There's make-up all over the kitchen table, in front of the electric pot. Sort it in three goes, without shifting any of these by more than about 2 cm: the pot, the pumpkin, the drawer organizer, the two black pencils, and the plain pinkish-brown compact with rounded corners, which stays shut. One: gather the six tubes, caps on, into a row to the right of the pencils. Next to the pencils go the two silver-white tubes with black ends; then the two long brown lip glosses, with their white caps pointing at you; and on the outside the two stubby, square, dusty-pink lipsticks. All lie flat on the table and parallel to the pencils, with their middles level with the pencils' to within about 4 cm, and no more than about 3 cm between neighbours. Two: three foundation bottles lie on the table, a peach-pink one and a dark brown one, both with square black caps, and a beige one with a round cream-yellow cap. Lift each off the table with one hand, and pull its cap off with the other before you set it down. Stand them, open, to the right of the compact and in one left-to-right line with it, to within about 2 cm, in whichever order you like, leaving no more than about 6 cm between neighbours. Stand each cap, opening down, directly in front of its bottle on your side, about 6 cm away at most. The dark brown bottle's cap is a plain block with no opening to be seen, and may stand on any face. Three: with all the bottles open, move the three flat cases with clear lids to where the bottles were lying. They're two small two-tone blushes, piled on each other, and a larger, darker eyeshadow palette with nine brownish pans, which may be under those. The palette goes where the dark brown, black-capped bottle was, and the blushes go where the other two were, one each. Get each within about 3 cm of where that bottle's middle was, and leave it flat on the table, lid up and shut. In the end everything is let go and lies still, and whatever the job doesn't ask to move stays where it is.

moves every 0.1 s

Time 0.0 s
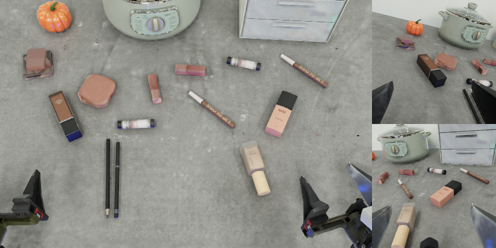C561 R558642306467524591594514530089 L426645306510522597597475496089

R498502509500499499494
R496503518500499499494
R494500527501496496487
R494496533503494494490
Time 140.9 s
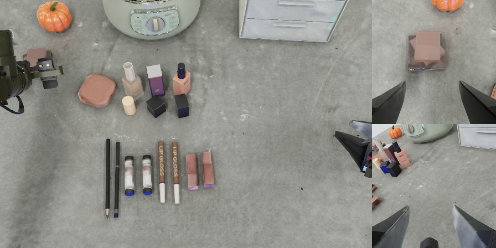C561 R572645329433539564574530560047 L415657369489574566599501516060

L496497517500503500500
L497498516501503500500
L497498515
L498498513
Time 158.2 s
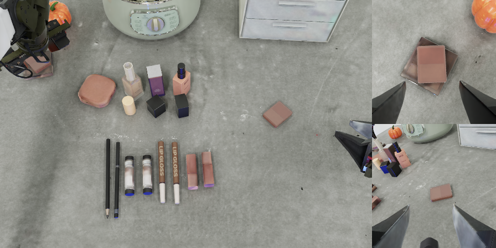C561 R572645329433539564574530560047 L416660382469589535576501565060

L494500504
L493501504
L495500503
L497497503
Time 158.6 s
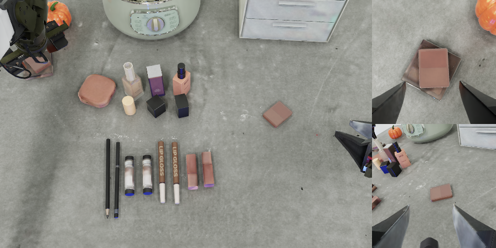C561 R572645329433539564574530560047 L414662382469589534576501565060

L498496502
L498496502
L498496501
L498497501
L498497501
L499497501
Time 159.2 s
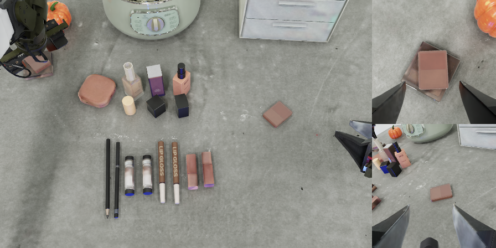C561 R572645329433539564574530560047 L414661383469588535576501565060

hold
hold
hold
hold
L497509503500499500500
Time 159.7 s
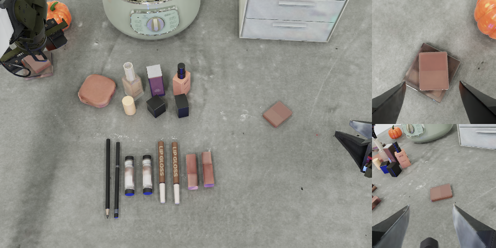C561 R572645329433539564574530560047 L414661383468588535575502566060

L495517507
L493522509500498500500
L493520510
L495513508
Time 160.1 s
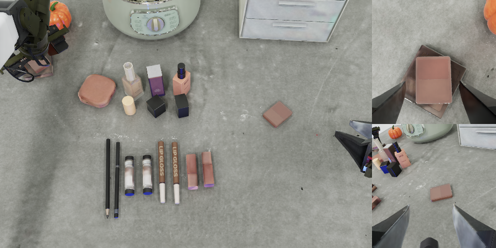C561 R572645329433539564574530560047 L412669385467588533574502567060

L496509506
L498504504501499500460
L499502503501499499460
L499501501500499499460
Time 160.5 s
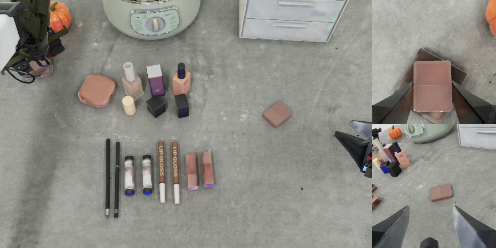C561 R572645329433539564574530560047 L411670387467588534574502567041

L500501501500499499460
L500501500500500499460
L500501500500500500460
L500497500
L500492500
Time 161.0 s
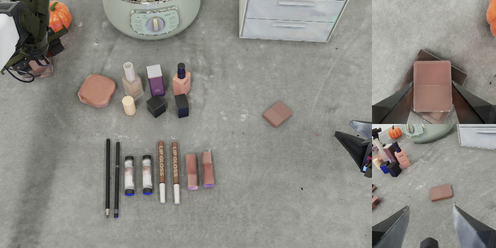C561 R572645329433539564574530560047 L411670387467588534574502567041

L500482500
L500475500
L501482499
L500491499
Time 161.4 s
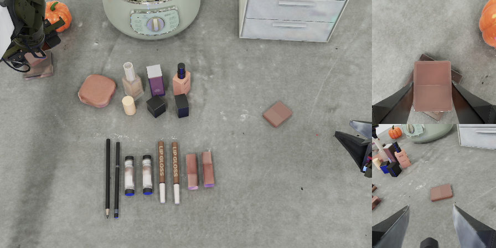C561 R572645329433539564574530560047 L411664387467588533574502567041

L500496499
L501496500
L501497500
L500497500
L500497500
L501498500
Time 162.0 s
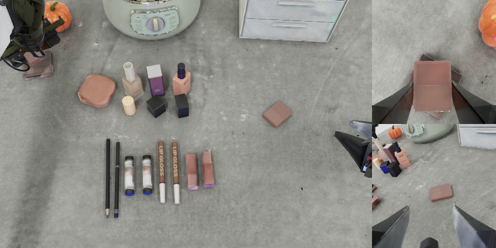C561 R572645329433539564574530560047 L411663387467588533574502567041

hold
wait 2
L506500491
L512500482
L519498477501501500490
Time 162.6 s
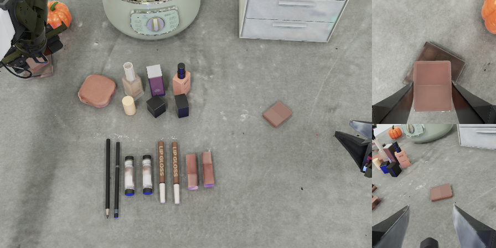C561 R572645329433539564574530560047 L413663383467589532574503567041

L521498476502502500490
L521498475502503500490
L521499476502504500490
L522499476501505501490
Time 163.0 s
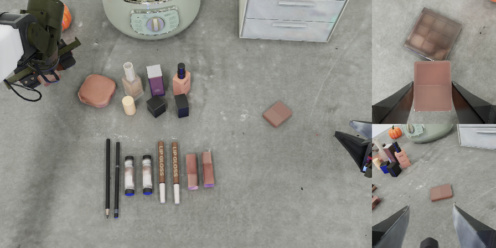C561 R572645329433539564574530560047 L423663371470589535578502563041

L524499477501506501490
L525499477501507500490
L525499477501508500490
L525499478501508500490
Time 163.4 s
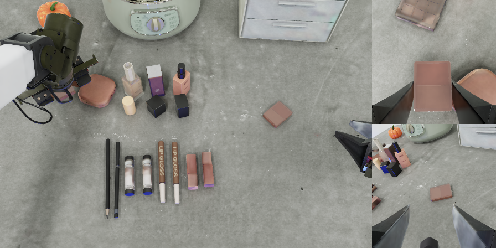C561 R572645329433539564574530560047 L433662361473589538583502555041

L527500478501509500490
L528500479501509500490
L528499480501509500490
L529499481501508500490
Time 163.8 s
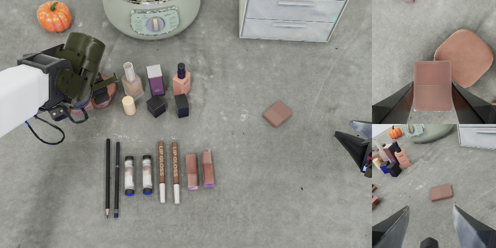C561 R572645329433539564574530560047 L444662352478588541589501545041

L529499481501508501490
L529500481501508501490
L529500482500507501490
L530499483500507500490
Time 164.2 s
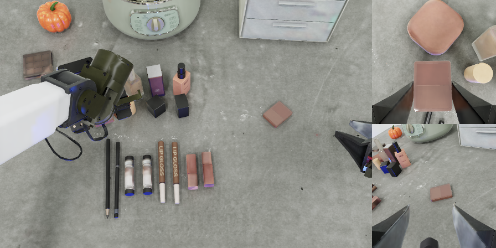C561 R572645329433539564574530560047 L456662345483588544594501535041

L529500482500507500490
L529500481500508501490
L529500482501508501490
L529500482501507501490
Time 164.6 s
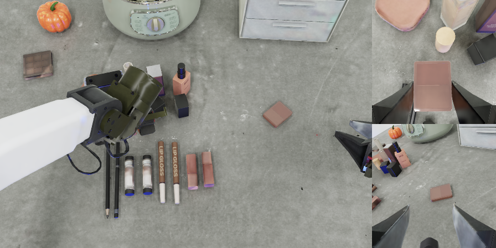C561 R572645329433539564574530560047 L469662338488588546597501524041

L529500483500507501490
L529500483500507501490
L530500484500507501490
L531500484501507500490
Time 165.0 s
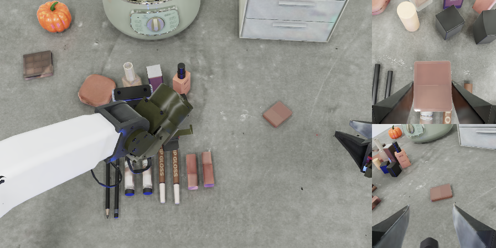C561 R572645329433539564574530560047 L479662332492588546599501515041

L531500485501507500490
L532499486501508501490
L532499487500508501490
L532500487500507501490
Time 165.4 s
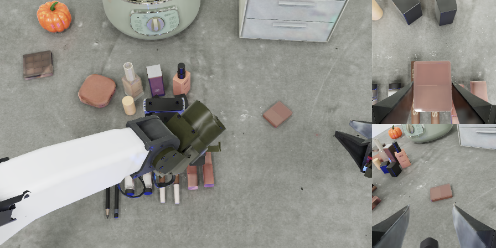C561 R572645329433539564574530560047 L494661326498588547600501502041

L532500488500507501490
L532500489500508501490
L533500490501508501490
L534501492500508501490
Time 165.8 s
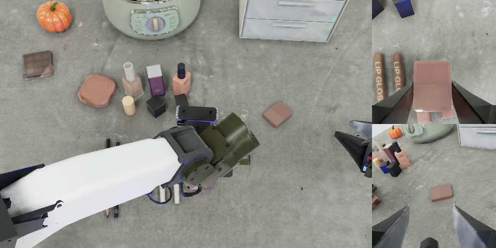C561 R572645329433539564574530560047 L508661322503588547600501492041

L534501493500508501490
L534501496500507501490
L535502497500506501490
L535505498500505501490
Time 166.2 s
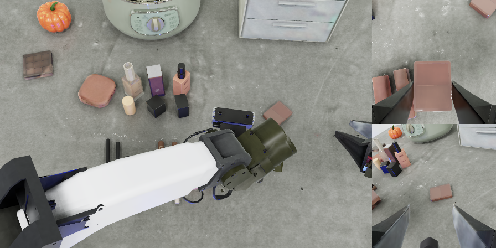C561 R572645329433539564574530560047 L522661321508588547599500484041

L532507499500504502490
L519507499500502502490
L512511500
L511515501
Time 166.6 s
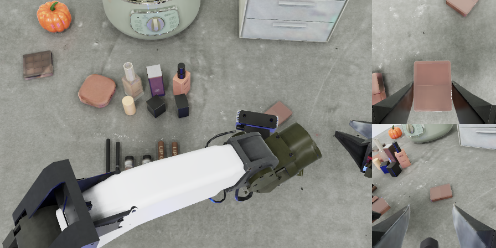C561 R572645329433539564574530560047 L530664321508588547598501481041

L512516501500501501490
L509512500
L505509501
L503510502
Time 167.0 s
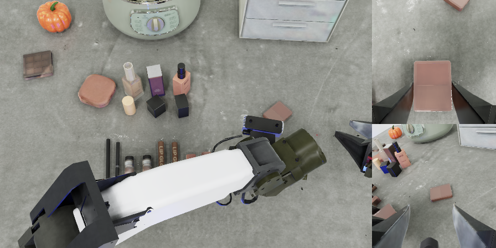C561 R572645329433539564574530560047 L533668321508588547598501481041

L502511501
L500513500
L499510500
L499510500
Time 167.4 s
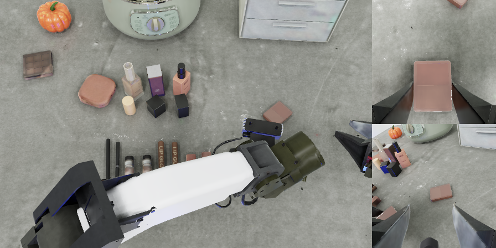C561 R572645329433539564574530560047 L533670321509588547598501481041

L500511500
L500511500
L499509500500500501514
L499506500500500501513
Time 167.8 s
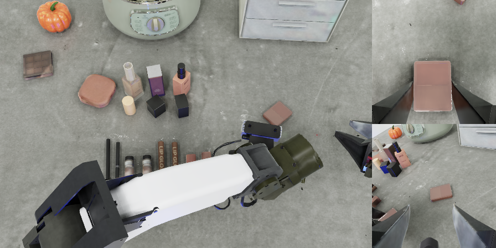C561 R572645329433539564574530560047 L533672321509588547598501481047

L499505500500500501510
L499505500
L499505500
L499505500
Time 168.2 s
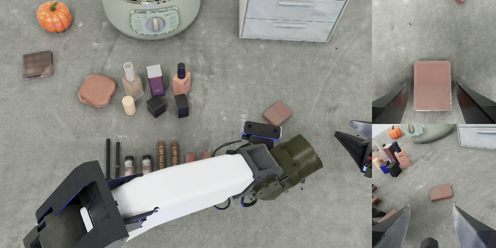C561 R572645329433539564574530560047 L533673321508588547598501481052

L499504500
hold
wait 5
L500493500
L500486500
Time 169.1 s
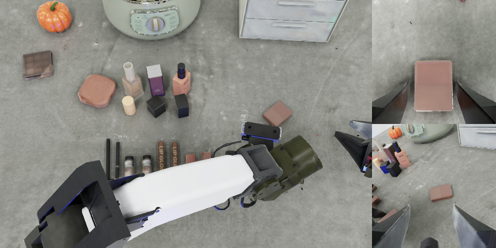C561 R572645329433539564574530560047 L533673321507588547598502481052

L495475500
L490466500
L480469501500500499505
L469480501500499500505
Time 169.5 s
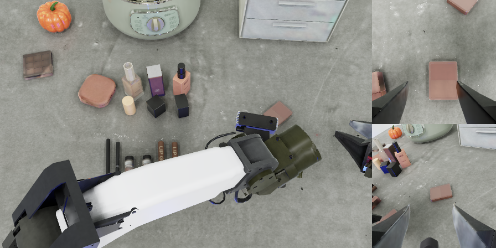C561 R572645329433539564574530560047 L527663320507588547598502481055

L464491501499498500507
L466492501
L468493503499498498506
L468493504499498498500
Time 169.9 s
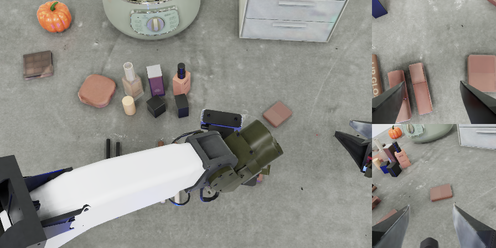C561 R572645329433539564574530560047 L514662320505588546599503484062

L467495506499497498505
L467494508499497498500
L468495510499497498506
L469495511499498498505
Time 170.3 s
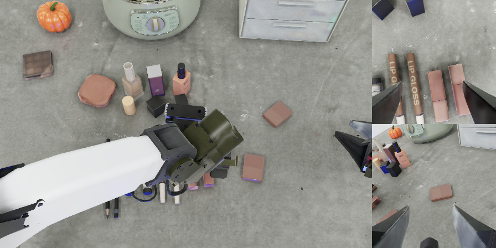C561 R572645329433539564574530560047 L499661323502589545599503490069

L469495513499498498506
L469495514499497498500
L469495514499497498506
L470496514499498498505
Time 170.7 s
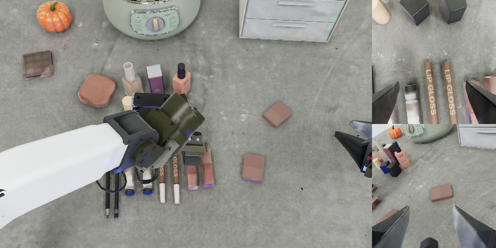C561 R572645329433539564574530560047 L485661328500590544600502495076

L470496515499498498505
L470496516499498499500
L470496516499498499506
L471496516499498498505
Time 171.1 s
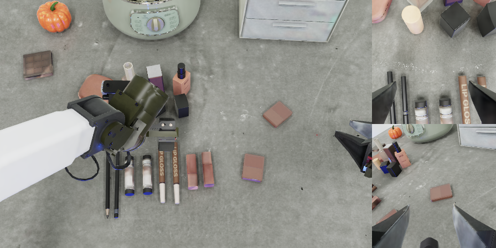C561 R572645329433539564574530560047 L473661333498591542600502500082

L471495516499498498506
L471495517499498498500
L471496517499498499500
L471496517500498499500
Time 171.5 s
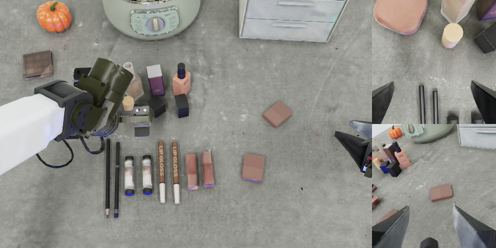C561 R572645329433539564574530560047 L462661339497591541600502504087

L471495517500498498500
L471495519500498498500
L472494520500498498500
L473494520500498498500
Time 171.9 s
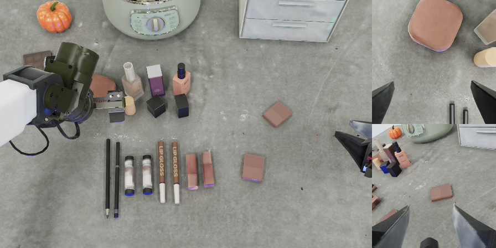C561 R572645329433539564574530560047 L447660346495592539599501510087

L472495519499498498500
L472495520499498499500
L473496521499498499500
L474496521500498499500
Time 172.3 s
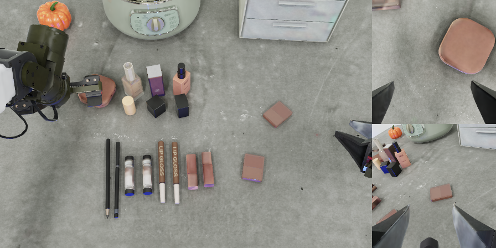C561 R572645329433539564574530560047 L436660353493592537599502515087

L474495522500498498500
L474495524500498498500
L476495525499498498500
L477496525499498499500
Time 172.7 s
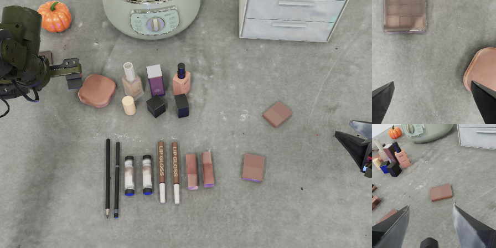C561 R572645329433539564574530560047 L425660363491593536598501520087

L479496527
L480496528499499499500
L483497527
L486498523
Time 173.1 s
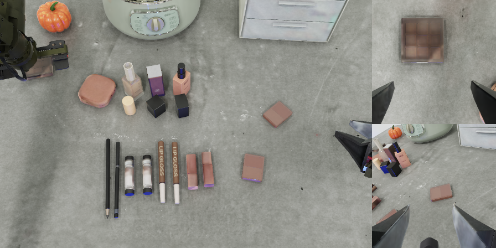C561 R572645329433539564574530560047 L417660373490593535597502522087

L489499518500500498500
L492499515
L494500513
L496500511
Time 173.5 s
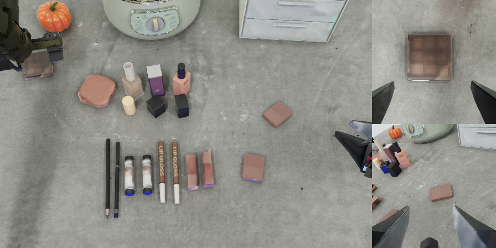C561 R572645329433539564574530560047 L413661379490593534597502523087

L497499509
L497499508
L498498505
L499500505
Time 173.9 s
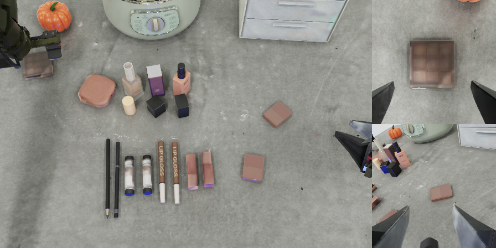C561 R572645329433539564574530560047 L412662381490593534597502523087

L499500506
L498502507
L499500505
L500497503
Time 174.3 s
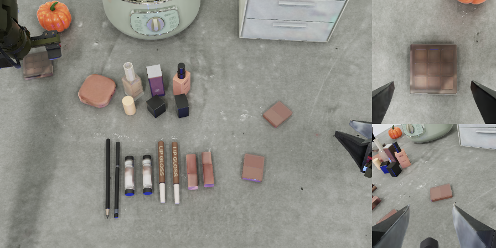C561 R572645329433539564574530560047 L411664382490594534597502523087

L501496502
L501496502
L501496502
L501496502
L501497501
hold
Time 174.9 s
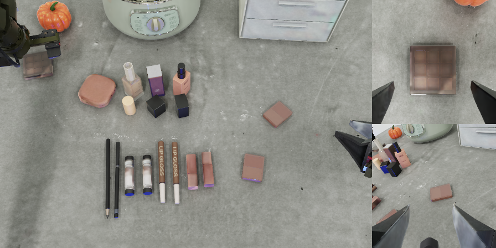C561 R572645329433539564574530560047 L411663382491593534597501523087

hold
hold
hold
L499508504
L498517508
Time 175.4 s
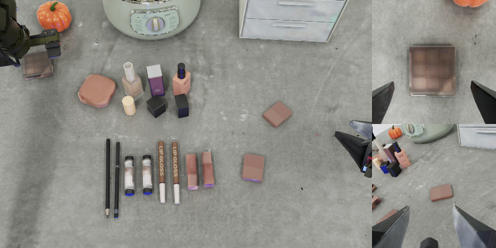C561 R572645329433539564574530560047 L411663383491593535597501522087

L498523510
L498525510
L499517509
L499512506
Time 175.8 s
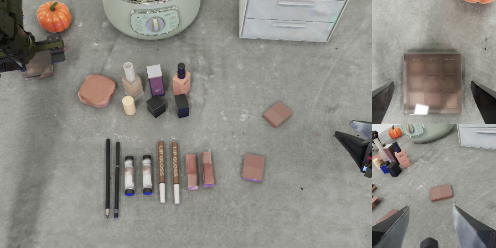C561 R572645329433539564574530560047 L410671386491594534597501522087

L500506504500500500460
L500504503500500500460
L500503500500500500460
L500503499500500500460
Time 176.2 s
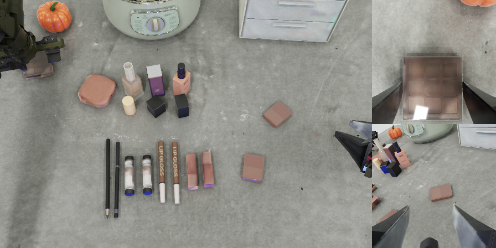C561 R572645329433539564574530560047 L410672387491593535597501522066

L500504500500500500460
L500503500499500500460
L500499499
L500494499
